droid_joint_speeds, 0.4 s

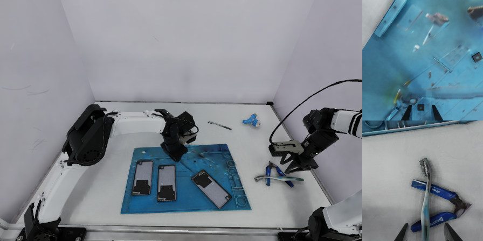R joints -10 85 56 -66 -20 -100, 230 -384 95, -1 34 -94, 100 -1 -1, 39. L joints -50 133 107 -53 0 -4, 315 26 23, 12 -13 -98, -72 -69 0, 22. Camera -168 5 656, 76 1 -65, 2 -100 1

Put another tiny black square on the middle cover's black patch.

[0.00, 0.00, 0.00, 0.00, 0.00, 0.00, 0.57, 0.00, 0.00, 0.00, 0.00, 0.00, 0.00, 0.78]
